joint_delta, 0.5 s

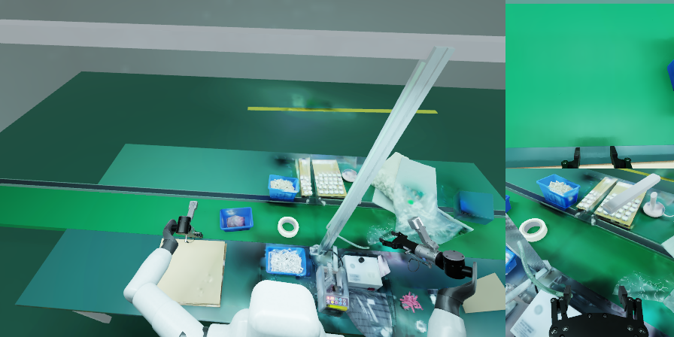R joints -2 69 25 -74 27 33 69, 459 -532 279, 68 40 -61, 50 -86 -1, 71. L joints -59 56 74 -65 -97 56 17, 514 425 32, 28 0 -96, 2 -100 1, 47. Camera -56 70 1248, 68 4 -73, 7 -100 1

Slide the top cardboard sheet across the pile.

L519538501442471482528499
